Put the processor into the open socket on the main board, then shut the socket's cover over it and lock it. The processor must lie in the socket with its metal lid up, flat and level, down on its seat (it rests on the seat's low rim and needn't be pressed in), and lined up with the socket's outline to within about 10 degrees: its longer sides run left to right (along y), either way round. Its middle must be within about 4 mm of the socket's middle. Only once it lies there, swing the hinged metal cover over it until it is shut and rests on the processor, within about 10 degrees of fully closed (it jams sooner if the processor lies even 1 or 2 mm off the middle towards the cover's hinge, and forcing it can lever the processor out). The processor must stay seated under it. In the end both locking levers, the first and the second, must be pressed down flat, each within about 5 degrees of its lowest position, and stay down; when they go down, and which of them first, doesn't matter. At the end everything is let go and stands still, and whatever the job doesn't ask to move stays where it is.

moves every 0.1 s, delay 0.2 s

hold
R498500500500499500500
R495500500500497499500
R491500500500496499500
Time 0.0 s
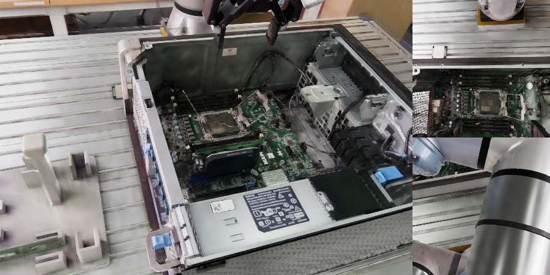C547 R520579369496600507596502529087

R488500501500495499500
R485500501500493499500
R483500501500492499500
R481500502500491498500
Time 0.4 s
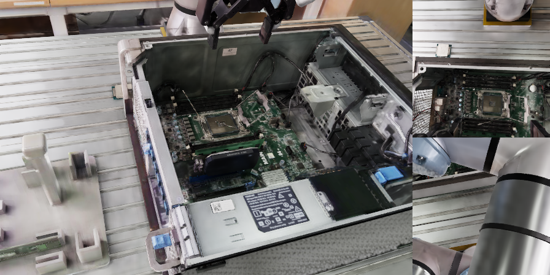C547 R516579369497600507593500536087

R479500503499490498500
R477500503499488498500
R476501504499488498500
R474501505499487498500
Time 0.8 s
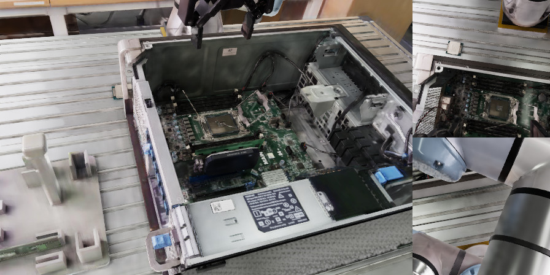C547 R509579370498600506588499547087

R473501506499487498500
R472500507499485498500
R472500508499485498500
R472501510499484498500
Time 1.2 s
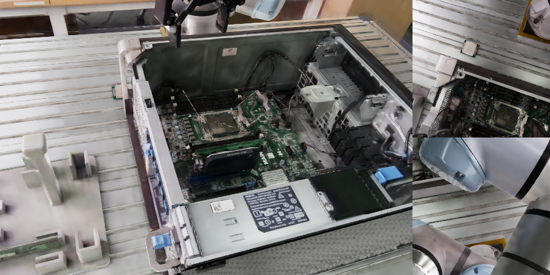C547 R498579372500600505578497563087

R472501511499485499500
R472502512499484499500
R472501513499484499500
R473502515499483499500
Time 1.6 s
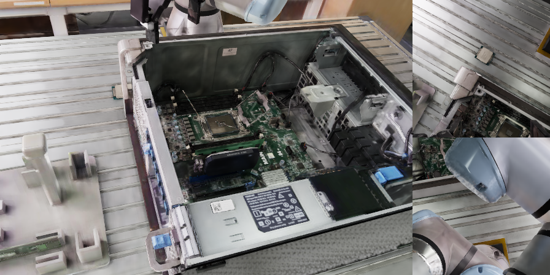C547 R489579376501600503565497576087

R474501516499484499500
R475502516499484499500
R475502516498484500500
R476503517498484500500
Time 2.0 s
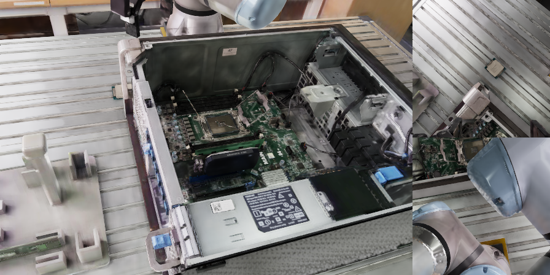C547 R478580382502600502546497589087

R477502518499484500500
R479502518500484500500
R481502518500485500500
R482502518499486500500
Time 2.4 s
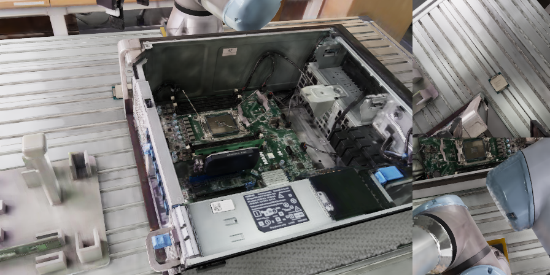C547 R471581387501600501529498596087

R483502517499487500500
R485503516499487501500
R487503515500488501500
R488502514500489501500
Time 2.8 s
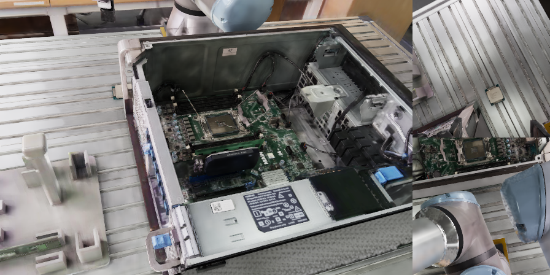C547 R464582394500600500510499599087

R489501514500490500500
R490502513500491500500
R492502511500492500500
R494502509500493501500
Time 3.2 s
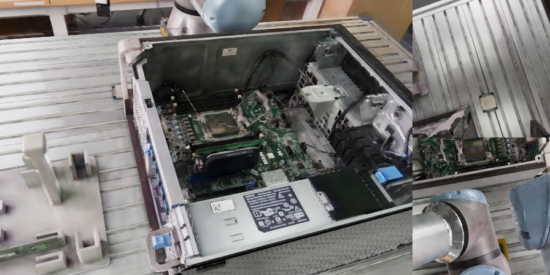C547 R461582398500600500499500600087

R495501507500494501500
R496501505500496501500
R498500503
R499500502
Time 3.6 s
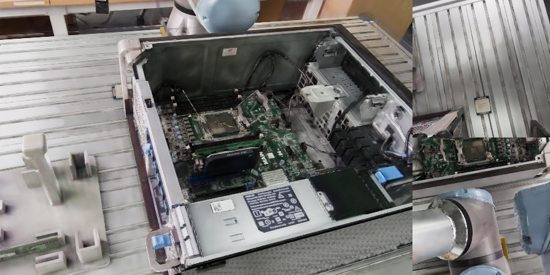C547 R459583401499600501491499600087

hold
hold
hold
hold
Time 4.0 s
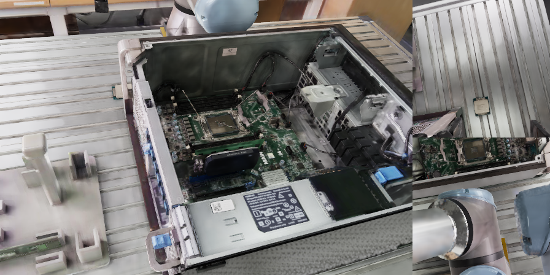C547 R458583402499600500491499600087

R499505500
R497518498500498499500
R495536496500496499500
R497552496500494499500
R501561497500493500500
R507564498500492500500
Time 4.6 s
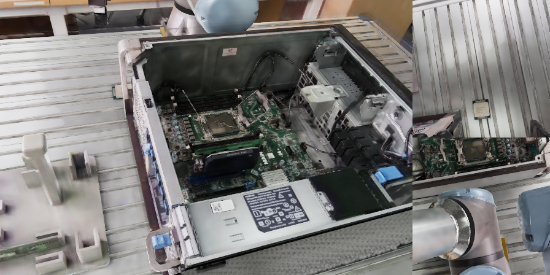C547 R457593401499600501487499599087

R513561500499492499500
R518553502499493499500
R517541503500495499500
R513525502
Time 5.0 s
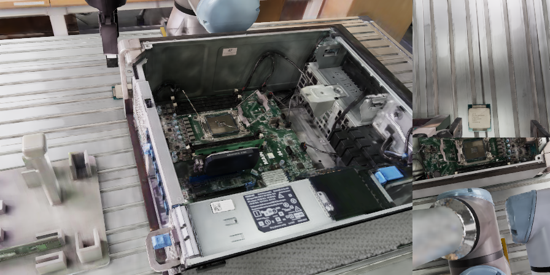C547 R461616401500600500477500597087

R506511501
R502502500
hold
hold
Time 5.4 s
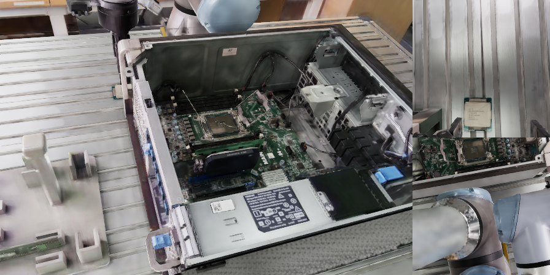C547 R464622401500600500475500597087

hold
R500504498
R500508498
R500510497
R500509498
R500507498
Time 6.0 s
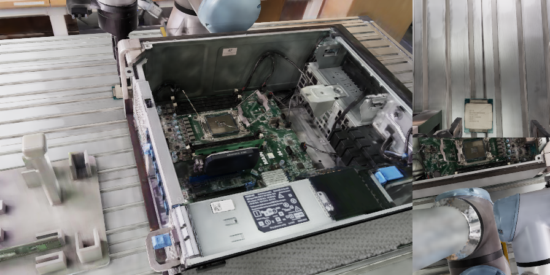C547 R464624401500600500475500597087

R500507499
R500506498
R500506498
R500505498
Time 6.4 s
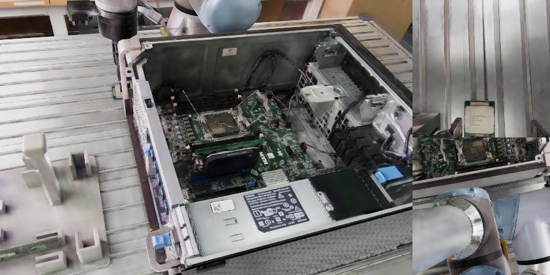C547 R464627400500600500475500597087

R500505499
R500505499
R500504499
R500503499
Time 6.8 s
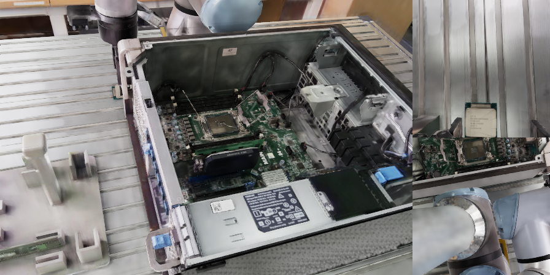C547 R464628399500600500475500597087

R500503500
R500503500
R500503500
R500503500
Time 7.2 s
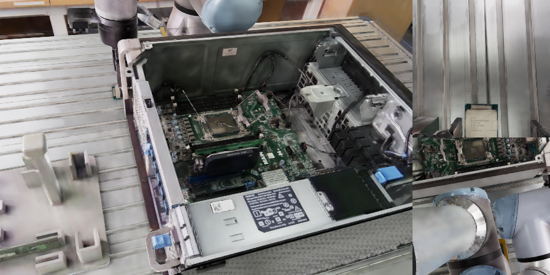C547 R464629399500600500475500597087

R500503500
R500503500
R500503500
R500503500
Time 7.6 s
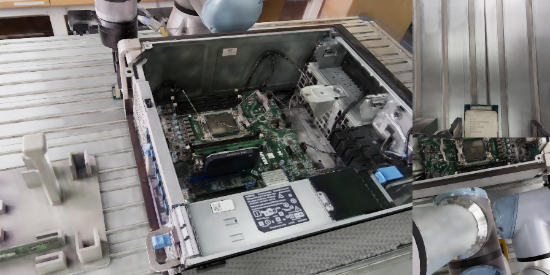C547 R464630399500600500475500597087

R500503500
R500503500
R500503500
hold
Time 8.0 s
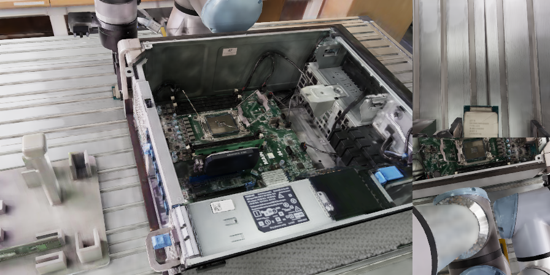C547 R464631399500600500475500597087

hold
hold
hold
hold
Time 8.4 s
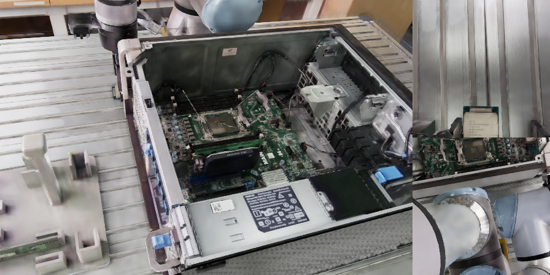C547 R464632399500600500475500597087

R499500502
R499500505
R498500509
R498500510
R498500508
R498500507
R498500507
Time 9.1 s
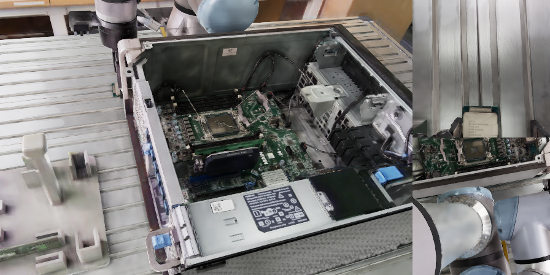C547 R463632402500600500475500597087

R498500507
R499500504
R499499502
R501496496
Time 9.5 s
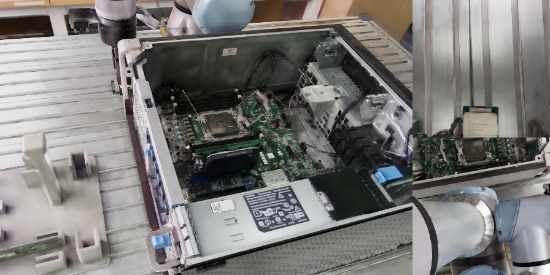C547 R462632405500600500475500597087

R502492492
R501493491
R500496494
R499499497
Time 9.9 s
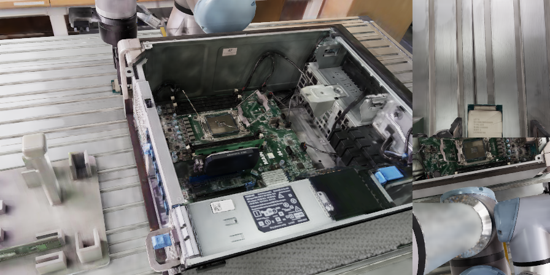C547 R463630403501600500475500597087

R499498497
R499498497
R500499497
R500499497
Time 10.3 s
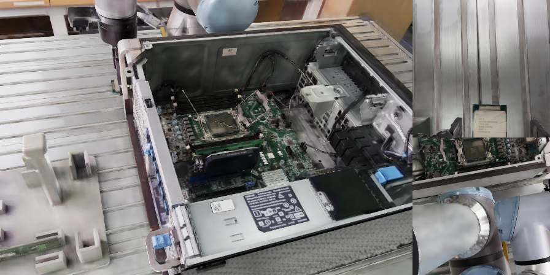C547 R464630402501600500475500597087

R500499497
R499498497
R499498497
R500499497
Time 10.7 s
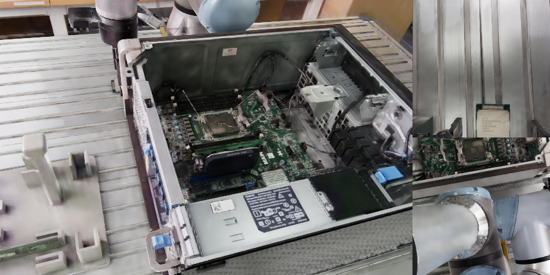C547 R464629401500600500475500597087

R500499497
hold
R498499499
hold
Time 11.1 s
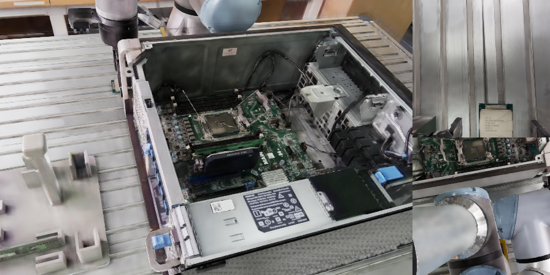C547 R464629400500600500475500597087

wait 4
R500499500500500500460
R500499500500500500460
R500499500500500500460
R500500500500500500460
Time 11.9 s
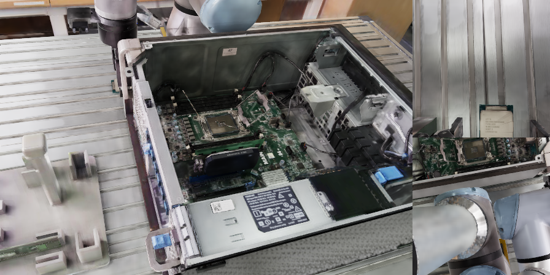C547 R464629400500600500475500597070

R500500500500500501460
R500500500500500500460
R500500500500500500460
R500500500500500500460
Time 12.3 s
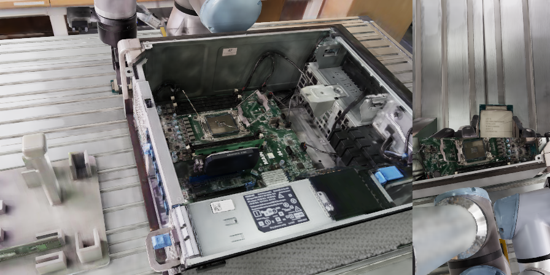C547 R464629400500600500475500597046

hold
hold
hold
hold
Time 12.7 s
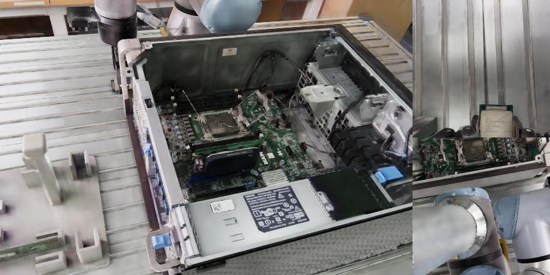C547 R464629400500600500475500597046

R500494500
R500488501
R499489501
R499489501
R500488501
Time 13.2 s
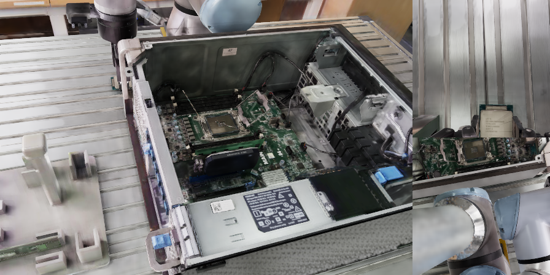C547 R464626400500600500475500597046

R500489500
R500495500
hold
hold
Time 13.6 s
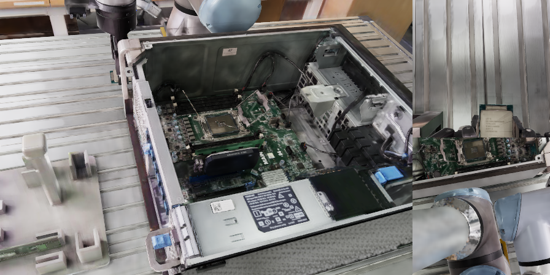C547 R464623400500600500475500597046

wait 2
R499497500
R495489499
R491477498499499501490
R489464498
R491454499
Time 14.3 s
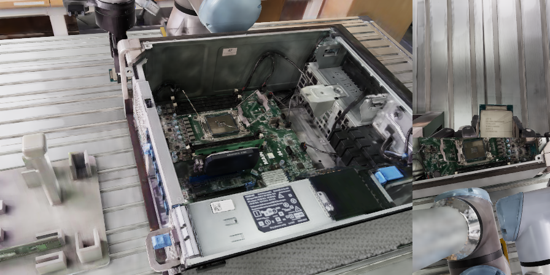C547 R462619400500600500475500597046

R494445500
R500441502
R506439504
R512443506
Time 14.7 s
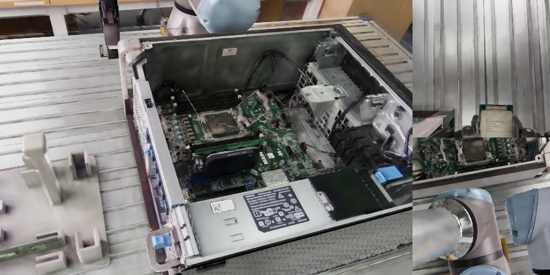C547 R460598400500600500474500597046

R515450507
R515461506
R510475504
R505489502
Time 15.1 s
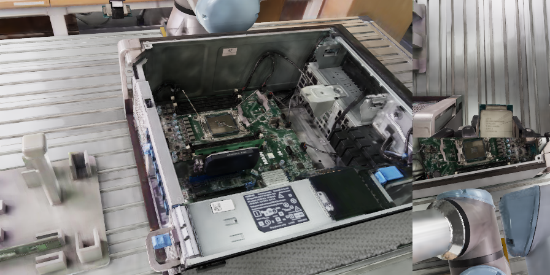C547 R465582402500600500474500597046

R501498501
hold
hold
hold
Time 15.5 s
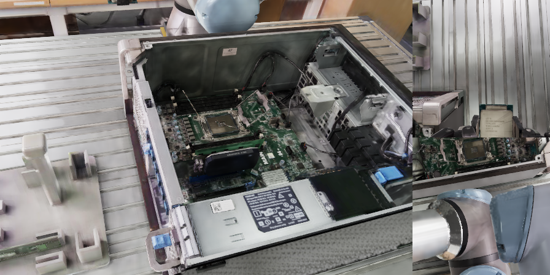C547 R466579403499600500474500597046

R501500498
R504500492
R510499483
R515498475500499499490
R522498468
R528498463
R535499460
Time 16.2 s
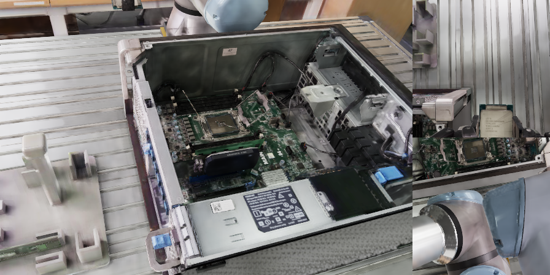C547 R471579395501600500473501596046

R541499460501499500490
R547501461
R551501464
R552502469
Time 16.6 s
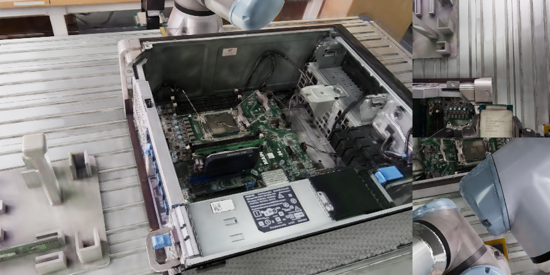C547 R486578380501600500472500596046

R549502475500499501490
R544503481
R535502487
R522501492
